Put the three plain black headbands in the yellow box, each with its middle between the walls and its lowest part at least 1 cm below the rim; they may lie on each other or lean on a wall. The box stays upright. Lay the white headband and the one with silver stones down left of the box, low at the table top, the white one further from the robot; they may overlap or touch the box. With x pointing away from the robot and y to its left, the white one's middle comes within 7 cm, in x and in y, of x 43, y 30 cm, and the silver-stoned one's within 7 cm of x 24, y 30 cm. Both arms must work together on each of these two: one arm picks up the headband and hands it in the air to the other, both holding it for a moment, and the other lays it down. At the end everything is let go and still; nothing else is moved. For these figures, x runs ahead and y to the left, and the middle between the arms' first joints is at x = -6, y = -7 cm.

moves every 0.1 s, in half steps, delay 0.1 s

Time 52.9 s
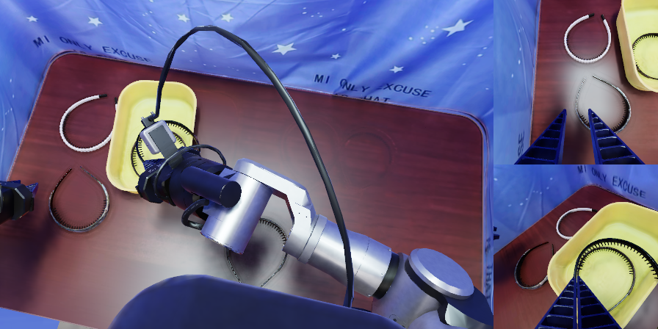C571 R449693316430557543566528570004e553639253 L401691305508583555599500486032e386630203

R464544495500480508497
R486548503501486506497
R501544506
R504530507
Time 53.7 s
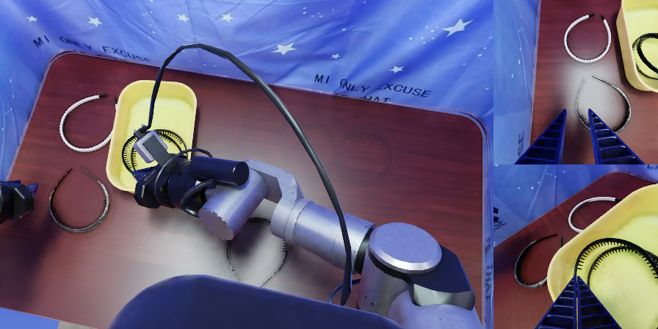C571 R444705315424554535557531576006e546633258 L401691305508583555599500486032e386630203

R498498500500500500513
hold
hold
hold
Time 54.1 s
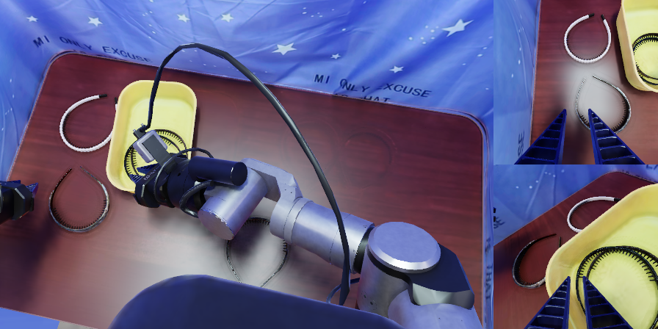C571 R444705315424554535557530576019e546633258 L401691305508583555599500486032e386630203

hold
R502480500
R504462497
R517442495
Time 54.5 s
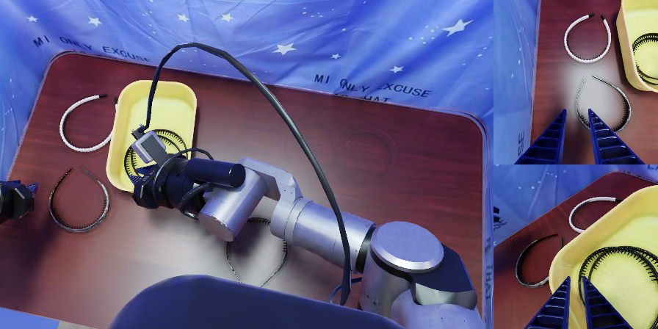C571 R444702314424555535557530577019e549633258 L401691305508583555599500486032e386630203

R526432487
R533440483500500502513
R533454479500500502513
R522478488500500500508
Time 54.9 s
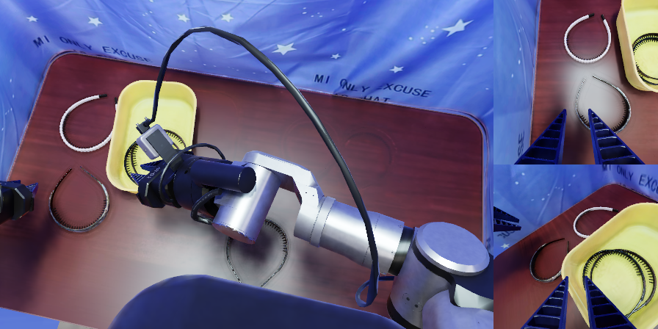C571 R451691311424554535557531576030e558632258 L401691305508583555599500486032e386630203

R506490497
hold
R503500504
R503500504
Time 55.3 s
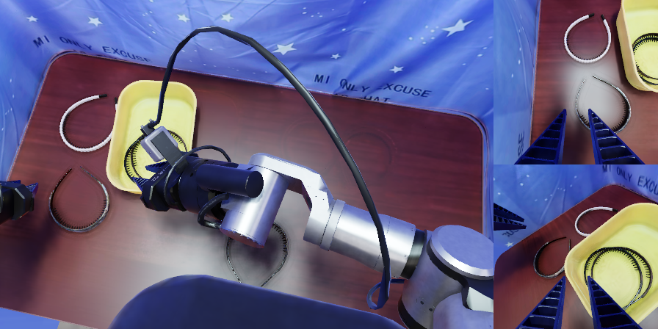C571 R451690310423554534556531577031e561632257 L401691305508583555599500486032e386630203

R503498504
R503498504
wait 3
R508502498502498498500e506496501
R529510494505492493500e521486504
R557520487509482484500e540472508
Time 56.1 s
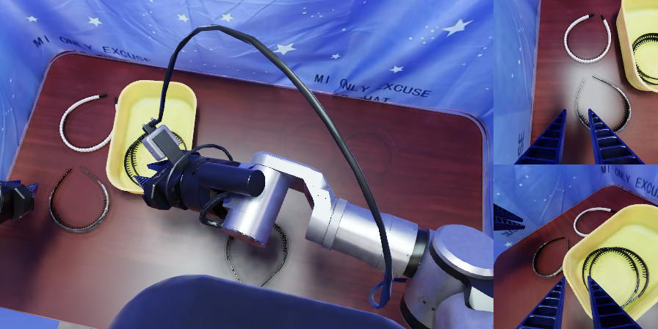C571 R454690310424555534555528578031e564629258 L401691305508583555599500486032e386630203

R586528479513476475500e555458510
R607528473512472469500e565444508
R626530465510470467500e572434504
R638522465510470467500e575426498
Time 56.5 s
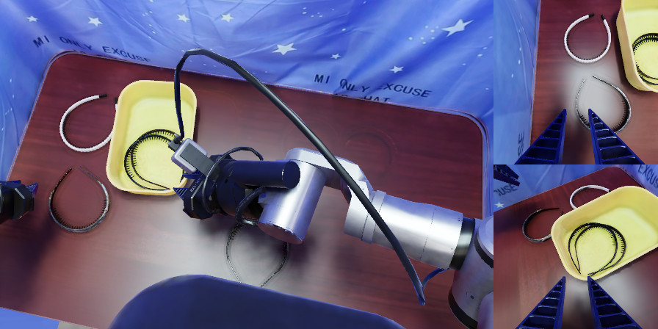C571 R475695305431568525543511590031e576619258 L401691305508583555599500486032e386630203

R643518458506472470500e573422490
R636508455503476473500e566424483
R624502457502480477500e557430479
R600496460499484484500e546442477
